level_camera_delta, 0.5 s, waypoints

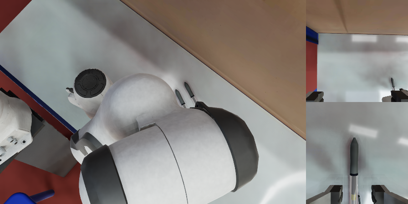R -128 1035 253, 1 100 -1, 90 -2 -44, 35. L -204 751 505, 1 100 1, 78 0 -62, 78. Camera 1063, 0 96 27, 100 0 0

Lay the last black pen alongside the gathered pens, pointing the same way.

R496514502501502501501
